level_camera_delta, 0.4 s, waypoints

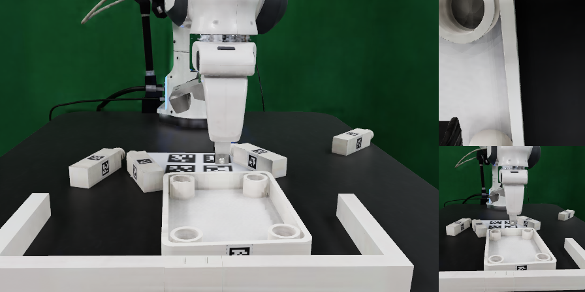R 6 177 598, 0 100 -2, -4 2 100, 54. Camera 239, 1 28 96, 100 -2 0

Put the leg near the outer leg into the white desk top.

R531473564502562499502
